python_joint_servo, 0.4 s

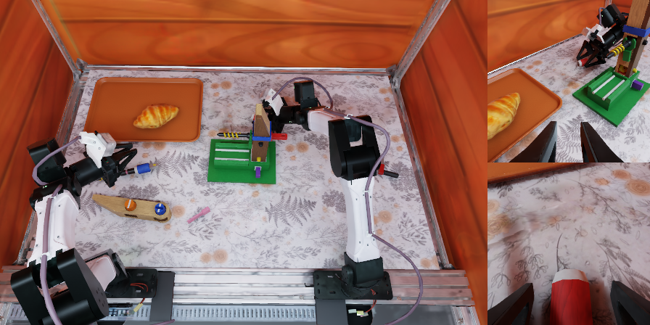R joints 13 141 96 -2 -47 -38, 538 -68 22, 31 81 -50, 93 -36 0, 60. L joints 25 61 33 -13 68 39, 288 269 211, 65 -72 -25, -74 -67 0, 17. Camera -146 5 957, 48 -2 -88, 0 -100 3
right.servo_j([0.229, 2.467, 1.680, -0.028, -0.817, -0.657])
right.gripper.move(0.060)
left.servo_j([0.442, 1.064, 0.582, -0.224, 1.191, 0.682])
left.gripper.move(0.017)

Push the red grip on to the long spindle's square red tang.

right.servo_j([0.231, 2.470, 1.680, -0.026, -0.815, -0.656])
right.gripper.move(0.056)
left.gripper.move(0.016)
